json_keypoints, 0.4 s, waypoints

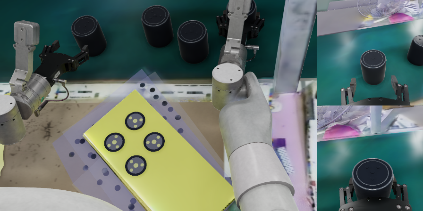R 657 -233 50, 95 -14 -28, -15 -99 0, 70. L 554 163 93, 92 -22 -34, -23 -97 0, 70. Camera -19 -197 832, 48 16 -86, 6 -99 -15
{"right": {"points": [542.6, -216.1, 83.5, 663.3, -188.3, 50.4, 650.2, -277.4, 50.1]}, "left": {"points": [443.9, 189.7, 133.6, 543.2, 119.4, 92.9, 564.2, 207.4, 93.1]}}

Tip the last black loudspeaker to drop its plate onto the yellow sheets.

{"right": {"points": [544.6, -215.7, 82.1, 665.7, -187.6, 50.4, 652.5, -277.3, 50.0]}, "left": {"points": [443.9, 189.5, 133.7, 543.1, 119.1, 92.9, 564.3, 207.2, 93.1]}}
